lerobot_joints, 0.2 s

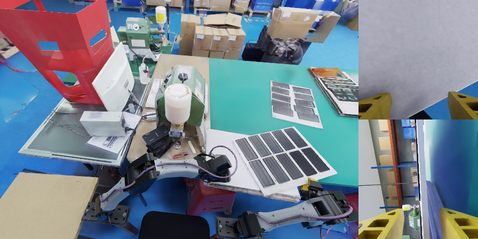R joints -77 137 52 78 -70 85, 245 -690 52, 99 -13 -4, -4 2 -100, 34. L joints -69 131 104 -27 -1 -65, 210 -227 73, 22 -54 -81, -13 -84 52, 53. Camera -127 -16 888, 65 4 -76, 10 -99 3
{"right_j1.pos": -77.2, "right_j2.pos": 136.9, "right_j3.pos": 52.4, "right_j4.pos": 78.1, "right_j5.pos": -70.0, "right_j6.pos": 84.9, "right_grip.pos": 36, "left_j1.pos": -68.9, "left_j2.pos": 130.5, "left_j3.pos": 103.6, "left_j4.pos": -27.5, "left_j5.pos": -0.7, "left_j6.pos": -64.7, "left_grip.pos": 56}

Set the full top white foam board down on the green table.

{"right_j1.pos": -77.2, "right_j2.pos": 136.9, "right_j3.pos": 52.4, "right_j4.pos": 78.1, "right_j5.pos": -70.0, "right_j6.pos": 84.9, "right_grip.pos": 0, "left_j1.pos": -68.6, "left_j2.pos": 132.0, "left_j3.pos": 102.4, "left_j4.pos": -29.5, "left_j5.pos": -0.4, "left_j6.pos": -64.5, "left_grip.pos": 57}
